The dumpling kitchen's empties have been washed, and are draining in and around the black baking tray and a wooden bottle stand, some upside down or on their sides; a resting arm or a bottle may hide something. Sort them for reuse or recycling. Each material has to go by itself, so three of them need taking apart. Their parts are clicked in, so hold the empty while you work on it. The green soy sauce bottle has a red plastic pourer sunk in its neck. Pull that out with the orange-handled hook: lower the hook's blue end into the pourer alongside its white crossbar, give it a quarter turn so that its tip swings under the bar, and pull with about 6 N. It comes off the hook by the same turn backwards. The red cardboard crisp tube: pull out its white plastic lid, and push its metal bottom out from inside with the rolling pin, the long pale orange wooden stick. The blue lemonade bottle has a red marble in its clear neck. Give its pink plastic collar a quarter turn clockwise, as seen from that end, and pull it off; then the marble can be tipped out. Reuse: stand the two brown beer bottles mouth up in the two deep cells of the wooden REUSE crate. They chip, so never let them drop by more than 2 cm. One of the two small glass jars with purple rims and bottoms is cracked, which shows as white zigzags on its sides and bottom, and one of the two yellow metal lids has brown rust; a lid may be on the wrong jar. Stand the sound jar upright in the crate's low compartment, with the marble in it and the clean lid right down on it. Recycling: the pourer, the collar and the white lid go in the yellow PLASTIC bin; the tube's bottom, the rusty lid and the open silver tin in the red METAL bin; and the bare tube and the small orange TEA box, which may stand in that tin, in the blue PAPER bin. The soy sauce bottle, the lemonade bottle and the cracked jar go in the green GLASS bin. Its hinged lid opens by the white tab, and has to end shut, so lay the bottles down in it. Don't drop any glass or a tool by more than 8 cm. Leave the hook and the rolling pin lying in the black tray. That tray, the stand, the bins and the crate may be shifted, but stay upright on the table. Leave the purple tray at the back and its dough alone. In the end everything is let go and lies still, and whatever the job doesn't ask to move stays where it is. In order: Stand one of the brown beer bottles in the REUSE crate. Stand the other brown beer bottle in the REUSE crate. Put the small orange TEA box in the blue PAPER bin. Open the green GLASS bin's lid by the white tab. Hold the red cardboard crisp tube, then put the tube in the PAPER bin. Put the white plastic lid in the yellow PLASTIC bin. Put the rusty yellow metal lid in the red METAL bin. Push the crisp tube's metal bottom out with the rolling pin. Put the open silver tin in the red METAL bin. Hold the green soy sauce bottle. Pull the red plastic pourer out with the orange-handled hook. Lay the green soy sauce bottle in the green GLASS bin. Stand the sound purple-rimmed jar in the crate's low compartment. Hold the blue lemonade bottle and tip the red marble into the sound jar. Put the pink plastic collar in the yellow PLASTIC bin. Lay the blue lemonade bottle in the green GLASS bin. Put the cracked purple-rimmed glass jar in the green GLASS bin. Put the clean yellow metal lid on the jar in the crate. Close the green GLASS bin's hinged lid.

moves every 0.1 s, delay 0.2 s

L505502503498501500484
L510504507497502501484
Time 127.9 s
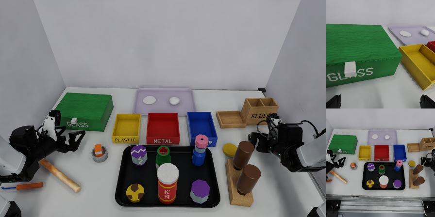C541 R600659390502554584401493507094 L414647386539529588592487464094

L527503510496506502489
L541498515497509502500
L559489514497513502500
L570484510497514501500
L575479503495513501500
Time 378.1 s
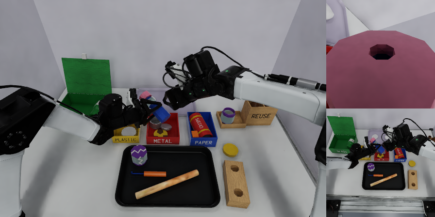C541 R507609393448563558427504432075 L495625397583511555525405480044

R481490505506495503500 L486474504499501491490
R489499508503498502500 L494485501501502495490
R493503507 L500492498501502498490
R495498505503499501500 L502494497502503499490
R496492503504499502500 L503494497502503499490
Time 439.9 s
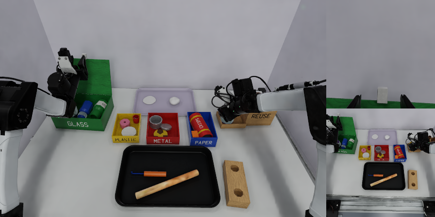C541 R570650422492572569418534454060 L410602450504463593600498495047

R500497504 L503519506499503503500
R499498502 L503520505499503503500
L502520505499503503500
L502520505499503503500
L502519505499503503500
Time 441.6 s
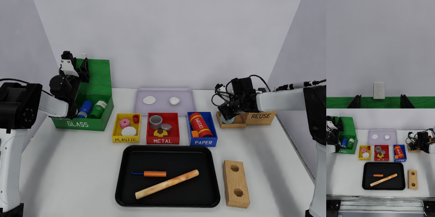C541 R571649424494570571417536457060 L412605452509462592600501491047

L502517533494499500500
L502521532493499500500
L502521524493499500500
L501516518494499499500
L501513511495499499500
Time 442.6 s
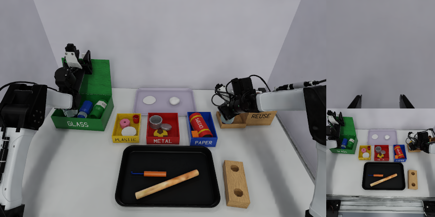C541 R571649424494570571417536457060 L412602463509459591600502491044

L501513505496499499494
L501513505496499499494
L502510504497500500494
L502506502498500500494
L502500500499500500494
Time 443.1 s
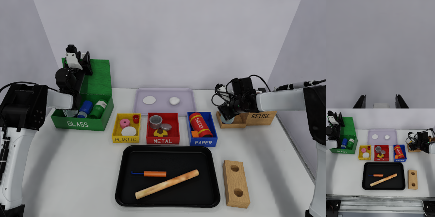C541 R571649424494570571417536458060 L412605464507462592600502493034

L502501500499500500494
L501501500499500500494
L500501500499500500494
L499501500499500500494
L500501500499500500494
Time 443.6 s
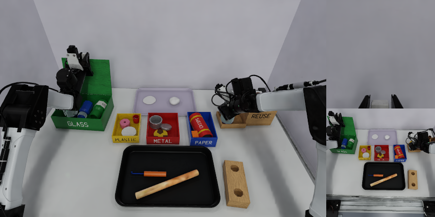C541 R571649424494570571417536457060 L412605464508462592600501492024

L500501500499500500494
L501501500499501500494
L501501500499501500494
L501501500499501500495
L501501500499501500495
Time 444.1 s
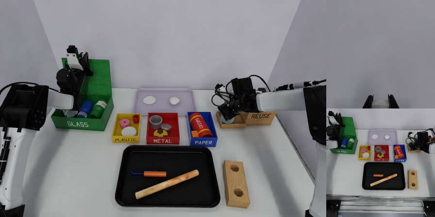C541 R571649424494570571417536457060 L412605464507462592600501493018

L501501500499500500507
hold
hold
hold
hold
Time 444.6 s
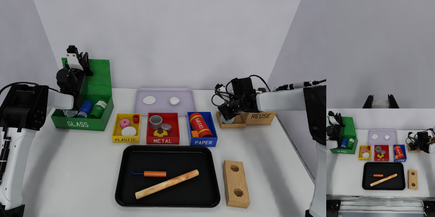C541 R571649424494570571417536457060 L412605464507462592600501493018

hold
L499505496494500500500
L498510491489500501500
L498514482482500502500
L498517476478500502500
L497522468473500503500
L497526463470500503500
L496531458467501503500
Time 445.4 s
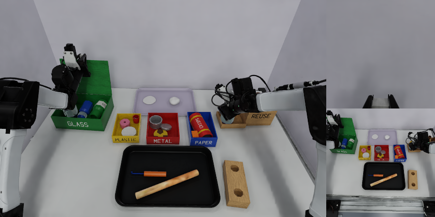C541 R571649424494570571417536457060 L412605458507476597600500493018

L496534455466501503500
L496538454466501502500
L496540452466501502500
L496542453467501502500
L496542452467501502500
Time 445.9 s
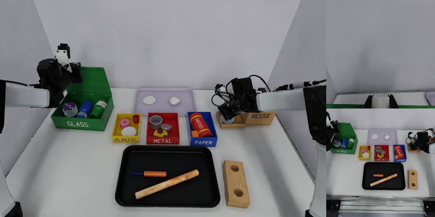C541 R571649424494570571417536457060 L410607440507510599600500493018

L496543453468501502500
L496543454469501502500
L497537459472501502500
L497530463474500502500
L497531466474500502500
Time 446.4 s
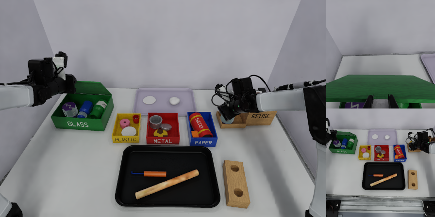C541 R571649424494570571417536457060 L409616423507544589600500492018

L497531469475500502500
L497529473476500502500
L498529477476500501500
L498534479475500501500
L498544478472500502500
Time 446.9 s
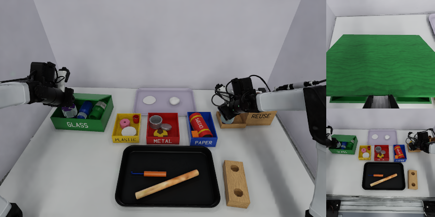C541 R571649424494570571417536457060 L408628410505571570600500492018

L498549480471500502500
L498548484472500502500
L499540491477500501500
L499533496482500501500
L499525500487500501500
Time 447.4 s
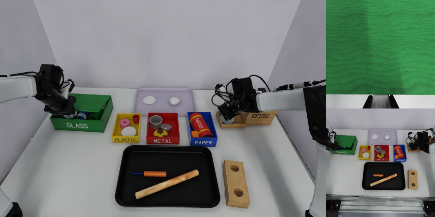C541 R571649424494570571417536457060 L407641403504589546600500492018

L500520502491500501500
L500517504493500500500
L500515504494500500500
L500515505495500500500
L500514506495500500500
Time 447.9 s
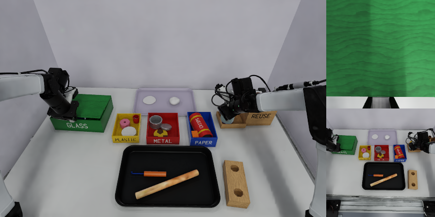C541 R571649424494570571417536457060 L407648402503594533600500492018

L500512507497500500500
L501509508
L501507507500500500527
L501506508500500500527
L501505509501500500519
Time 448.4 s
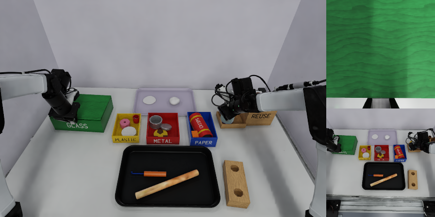C541 R571649424494570571417536457060 L407650402503596528600500492021

L501504512
L501502513503500500500
L501497513504500500500
L501494513505500500500
L500495509504500500500
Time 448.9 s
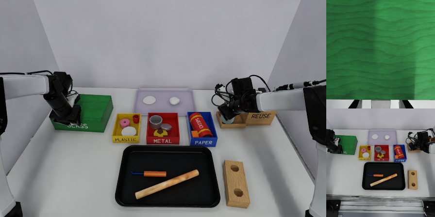C541 R571649424494570571417536457060 L407653401502597524600500492043

L500497506503500500500
L500497506503500499500
L501497506503500499500
L501497506503500499500
L501497506503500500500
L501497506503500500500
L501497506503500500500
L500497506503500500500
L500497506
L500497506
L500497505
L500497505
L500497505
L500497505
L501498505
L501498504
L500498503
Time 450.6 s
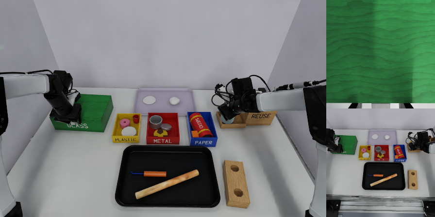C541 R571649424494570571417536457060 L407652402502597526600500492044

hold
hold
hold
hold
R503501500
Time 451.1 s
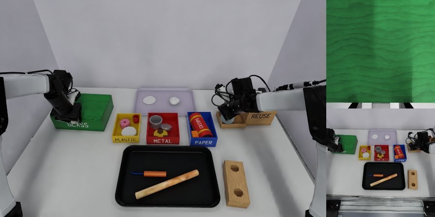C541 R571649424494570571417536457060 L407652404503596528600500492044

R506502501500501500490
R509503501
R511503502500502500490
R511504502499502500490
R512504502
R511504502
R508503501
R506503501
R505502500
R505502500
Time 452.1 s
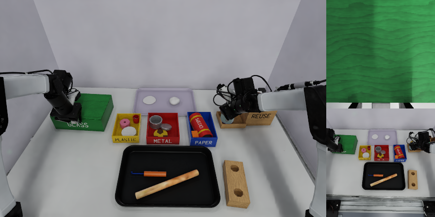C541 R573649424495570571416536458060 L407652404503596528600500492044

R505502500
R505502500
R503502500
R502502500
R502502500
R501502500
R501501500
